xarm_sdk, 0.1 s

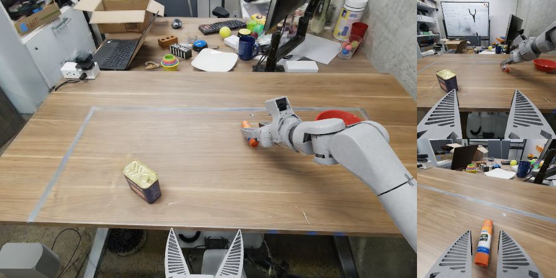R 739 119 48, 72 31 -62, 40 -92 0, 59. L 341 260 144, 93 -1 -36, -1 -100 0, 119. Camera 145 244 632, 68 2 -73, 2 -100 -1
right.set_servo_cartesian([738.8, 118.9, 48.1, -179.8, -51.9, 23.3])
right.set_gripper_position(420)
left.set_servo_cartesian([340.5, 259.6, 144.2, 179.5, -68.7, 0.1])
left.set_gripper_position(842)

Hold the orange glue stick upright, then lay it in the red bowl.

right.set_servo_cartesian([749.5, 124.4, 31.4, -180.0, -52.0, 23.6])
right.set_gripper_position(417)
left.set_servo_cartesian([339.8, 260.6, 143.8, 179.3, -68.5, 0.3])
